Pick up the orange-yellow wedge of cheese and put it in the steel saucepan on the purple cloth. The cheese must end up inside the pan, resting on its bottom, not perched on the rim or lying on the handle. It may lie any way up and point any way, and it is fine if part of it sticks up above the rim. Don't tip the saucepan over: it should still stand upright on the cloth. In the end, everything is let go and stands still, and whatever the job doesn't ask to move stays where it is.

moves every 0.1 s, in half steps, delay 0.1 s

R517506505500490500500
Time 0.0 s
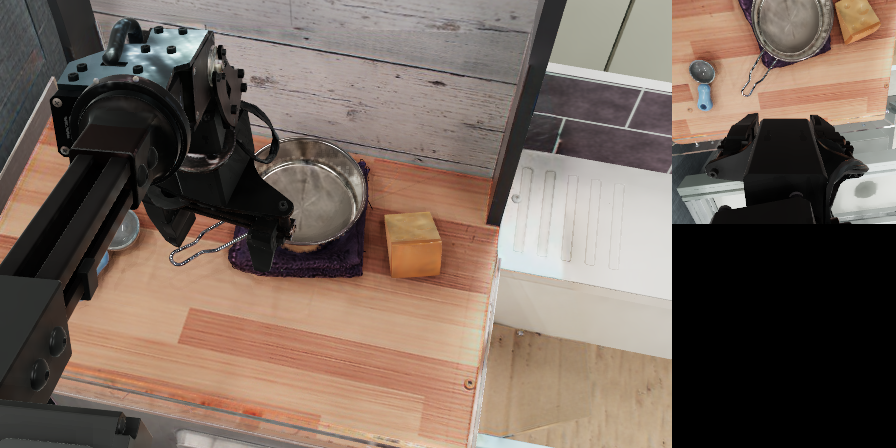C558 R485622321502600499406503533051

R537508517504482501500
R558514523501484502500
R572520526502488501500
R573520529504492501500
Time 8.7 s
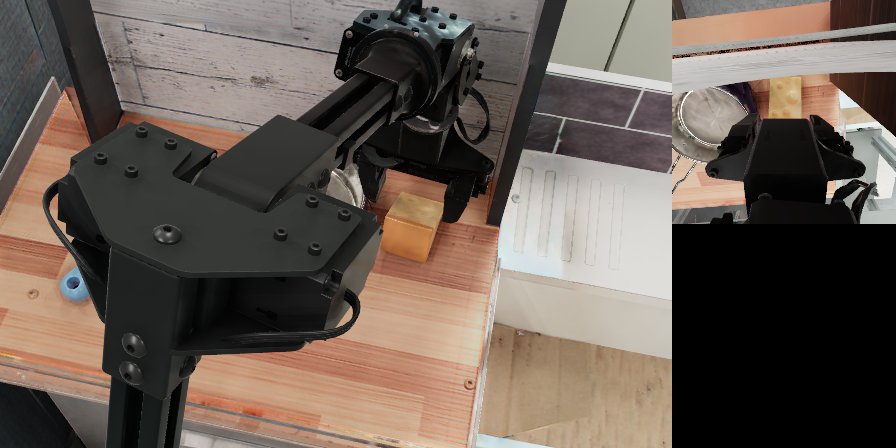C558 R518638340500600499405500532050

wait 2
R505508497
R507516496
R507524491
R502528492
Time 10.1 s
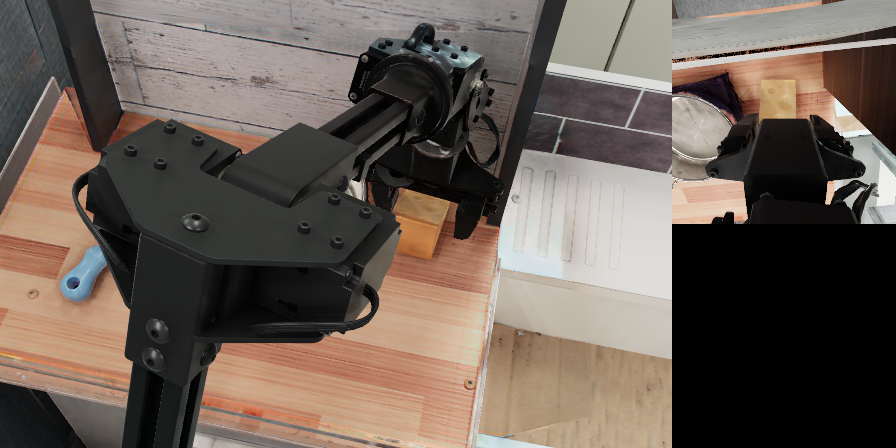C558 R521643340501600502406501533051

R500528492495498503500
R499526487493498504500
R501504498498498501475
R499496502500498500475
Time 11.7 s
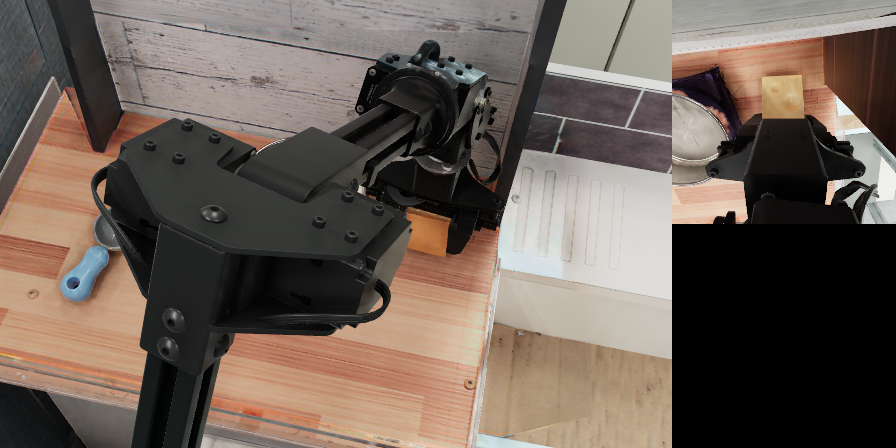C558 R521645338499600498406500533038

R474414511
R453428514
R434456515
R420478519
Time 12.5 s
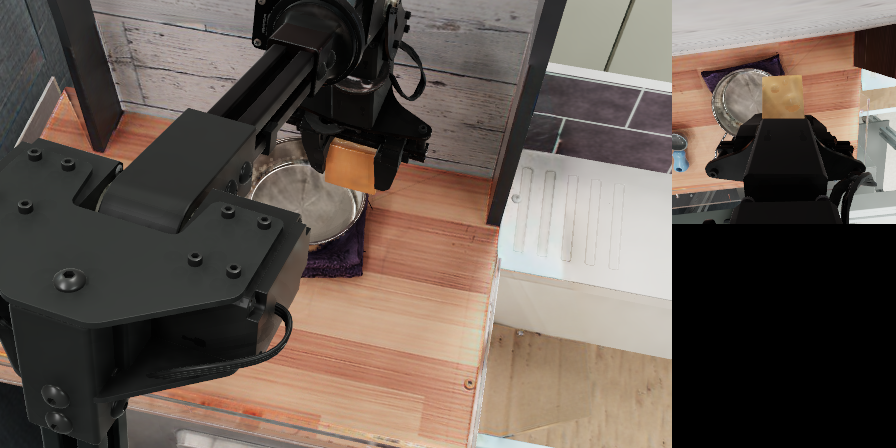C558 R506629341500600499406500535038

R465502507
R474506503
R481512503
R482514503
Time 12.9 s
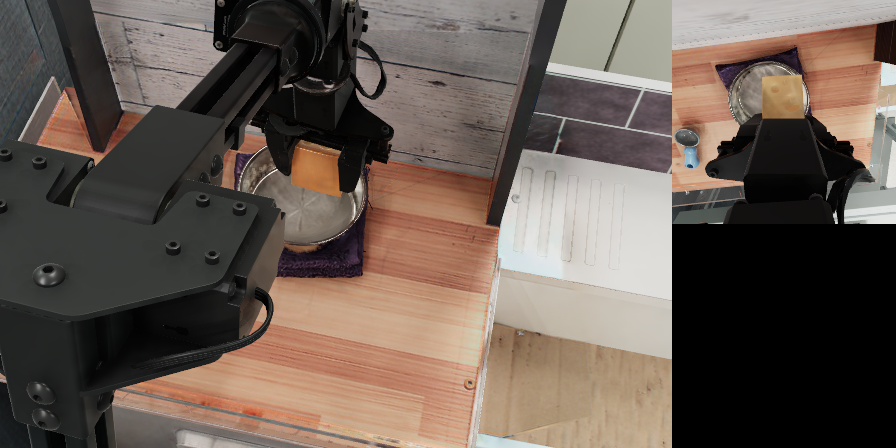C558 R500630342500600498406501534038

R482514503
R482514503
R485516502
R489520501
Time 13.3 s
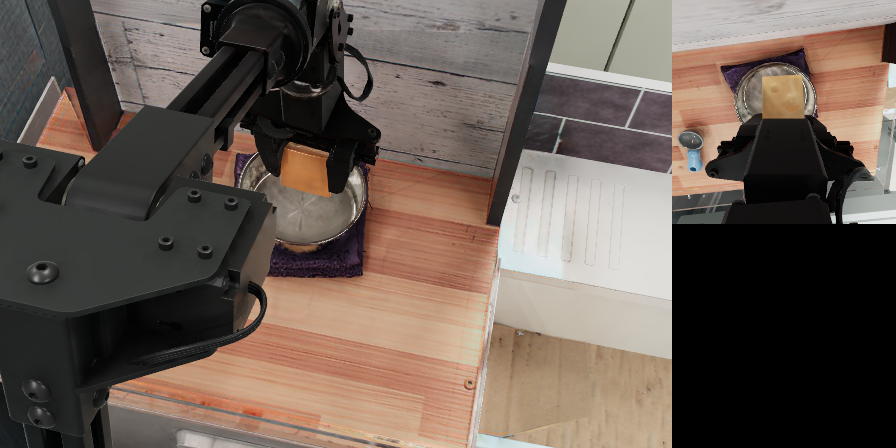C558 R498632342500600499406500534038

R492516500
R492510500
R492506500
R493506502
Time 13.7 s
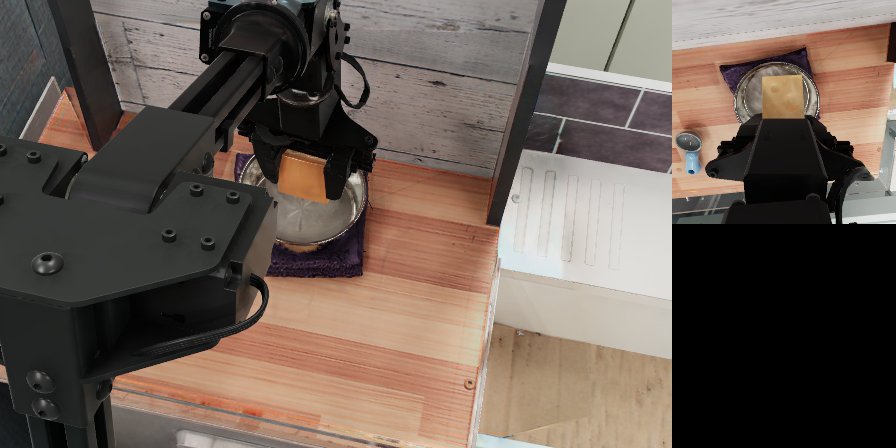C558 R498633342500600499406501534038

R494506500
R493504502
R496504501
R498504501
R498500499
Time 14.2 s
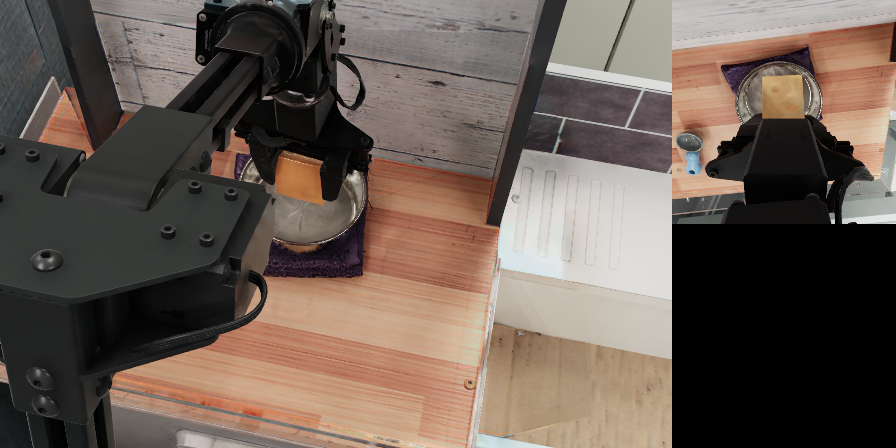C558 R497634342500600499406501533038

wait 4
R495510495
R493520490
R494526490
R497524495
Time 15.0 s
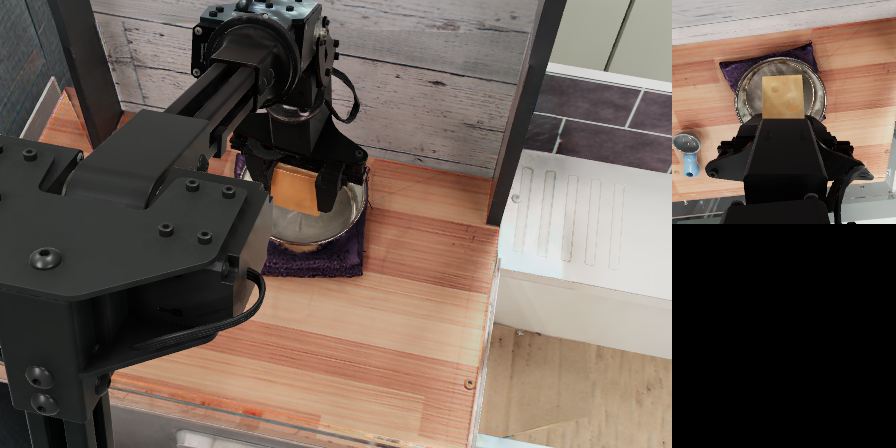C558 R496637341500600499406501533038

R499522498
R498516499
R500514500
R500514500
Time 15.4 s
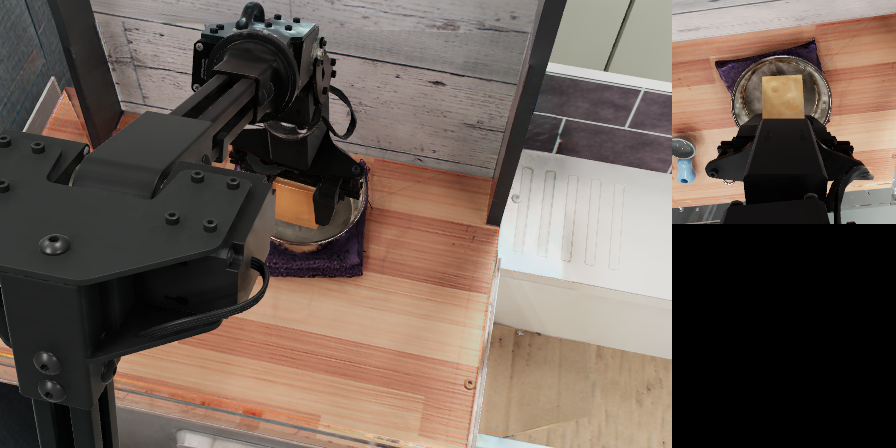C558 R496640341500600499406501533038

R500516500
R501514498
R501510498
R501510498
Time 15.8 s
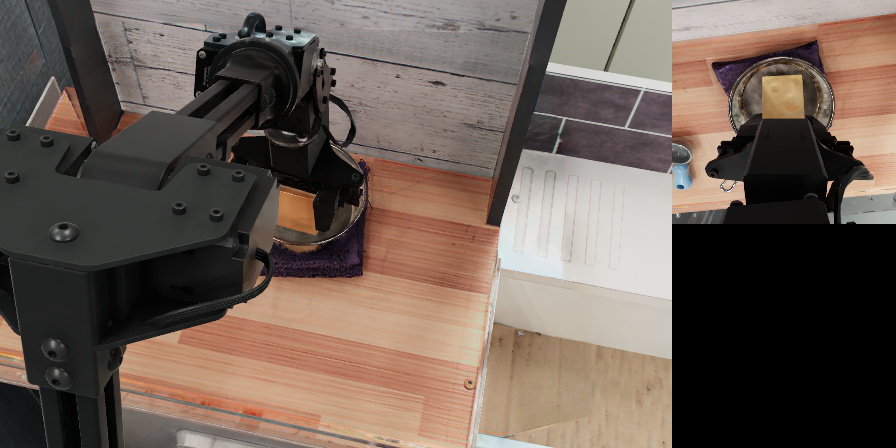C558 R496642341500600499406501533038

R500508500
R501506498
hold
hold
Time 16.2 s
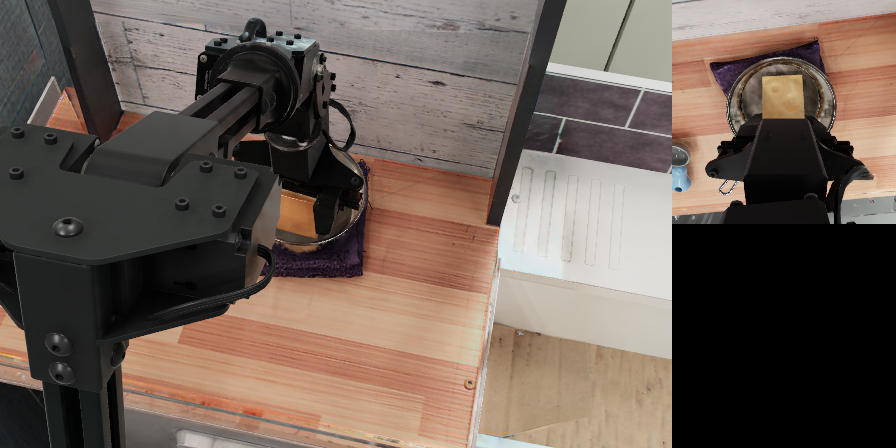C558 R496643341500600499406501533038

R500500500500500500514
R500502500500500500510
R500502500500498500506
hold
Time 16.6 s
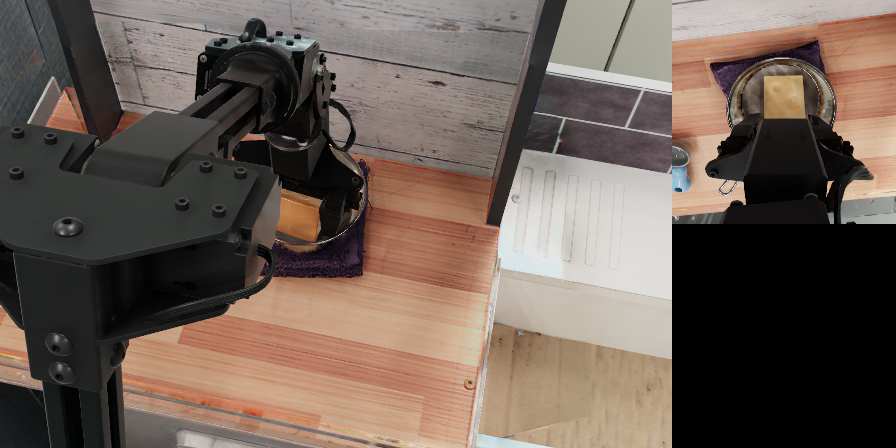C558 R496644341500600499406501533047

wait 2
R500488500
R501476498
R500452500
R501432502
R501428504
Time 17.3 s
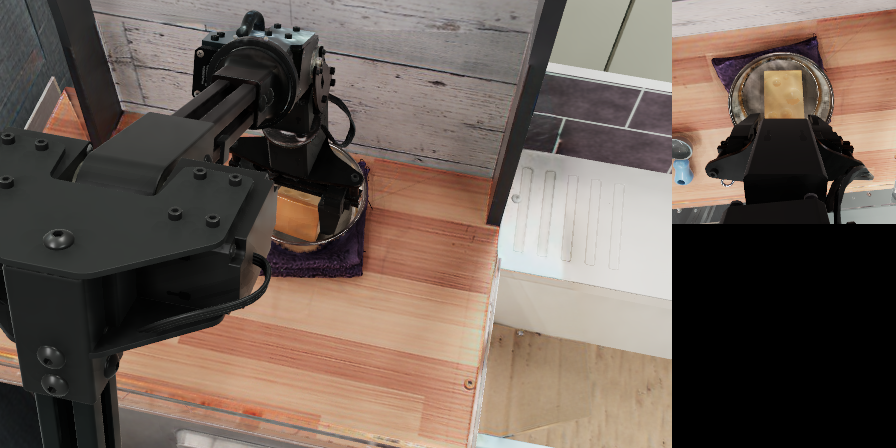C558 R496640340500600498406501533047

R502430507
R501448504
R501462502
R500478500
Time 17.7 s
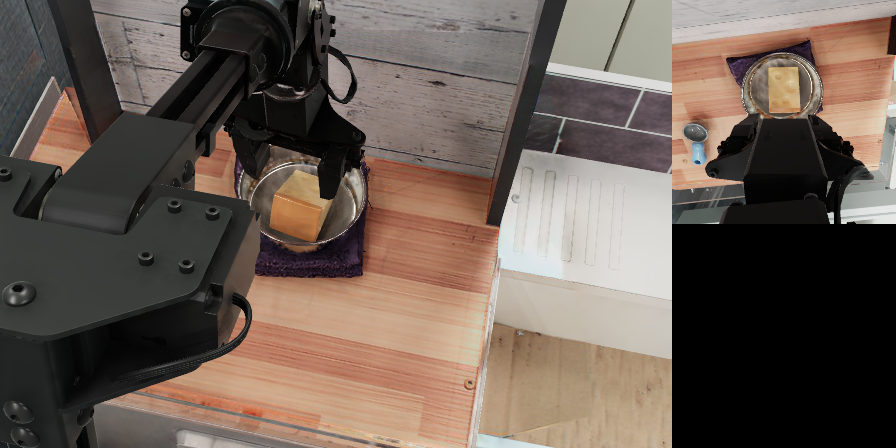C558 R496629341500600499406501533047

R501486502
R501488502
R500490500
R500490500
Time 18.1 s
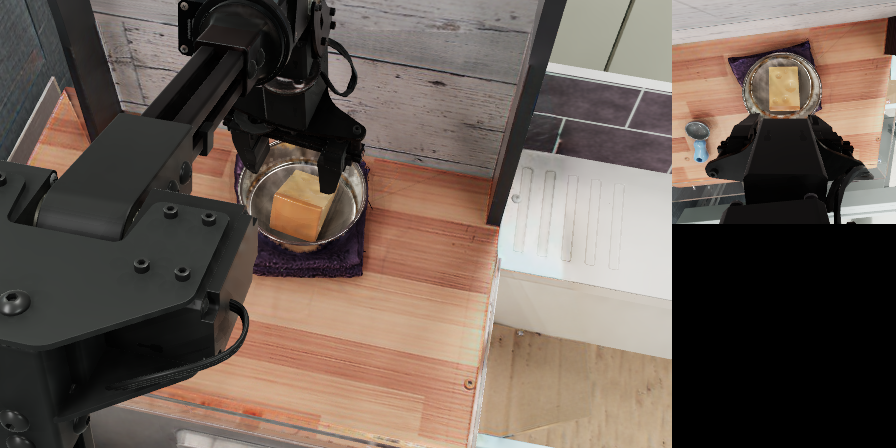C558 R496629341500600499406501533047

R502492501
R499492502
R500496500
hold
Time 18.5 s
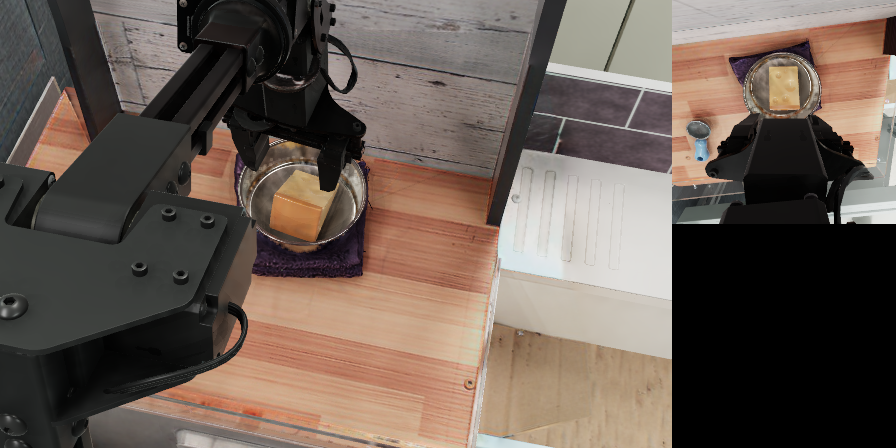C558 R496628341500600499406501533047

hold
hold
hold
hold
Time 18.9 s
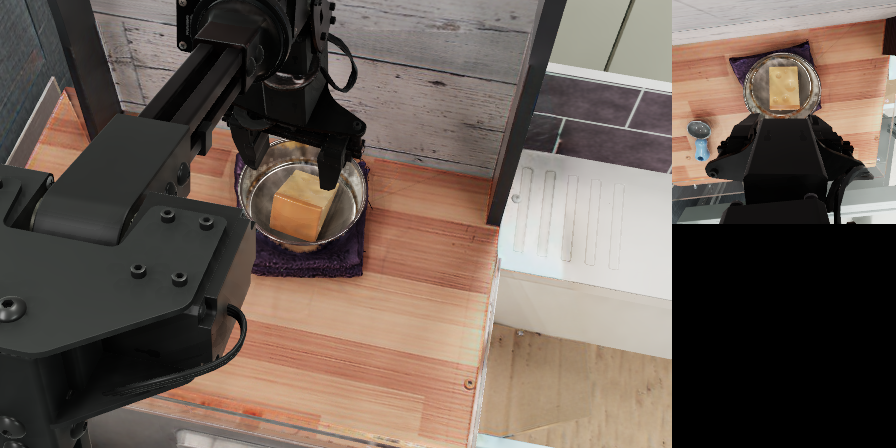C558 R496627341500600499406500533047

hold
hold
hold
hold
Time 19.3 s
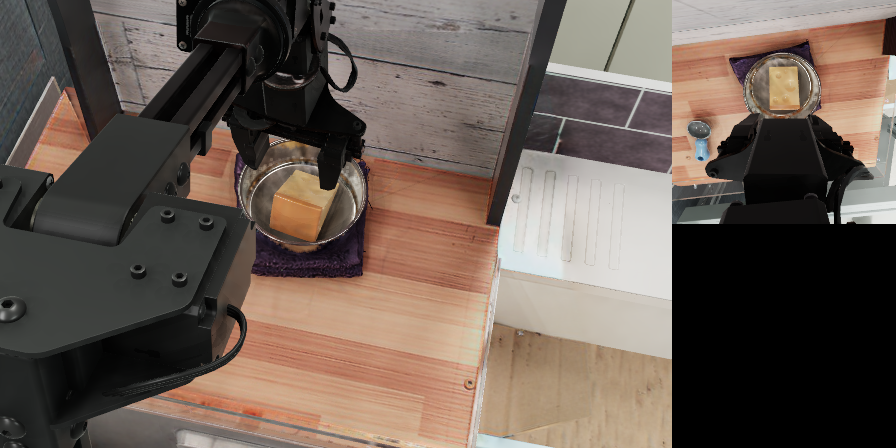C558 R496627341500600499406500533047

hold
hold
hold
hold
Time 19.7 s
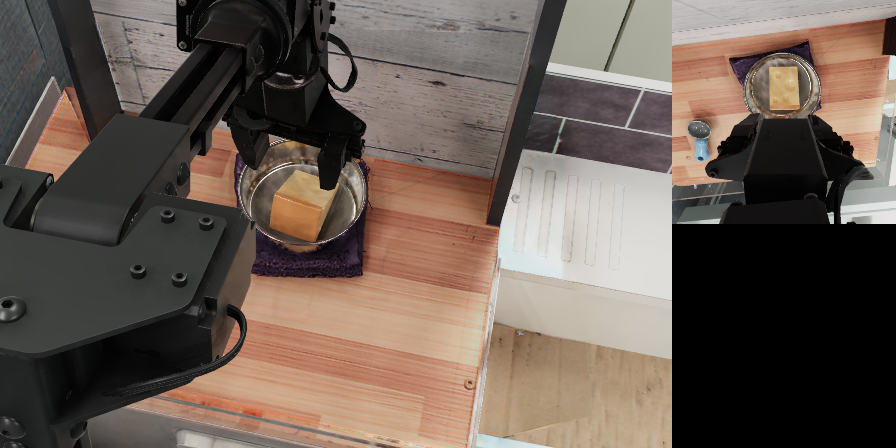C558 R496627341500600499406500533047

done
